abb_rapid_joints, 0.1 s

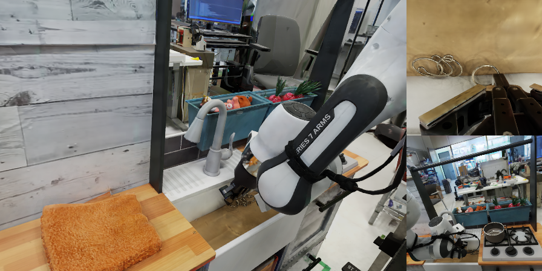R joints -7 86 1 -76 -12 184 3, 696 -50 47, 37 -1 -93, -3 100 -2, 3. Camera 314 394 519, 69 -57 -44, -58 -80 13
MoveAbsJ [-7.3,85.6,0.9,-75.9,-12.1,183.7,2.9], vmax, fine, tool0;
g_MoveTo 2.6;

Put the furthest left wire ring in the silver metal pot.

MoveAbsJ [-7.2,79.1,0.5,-84.7,-12.1,185.4,3.4], vmax, fine, tool0;
g_MoveTo 0.0;
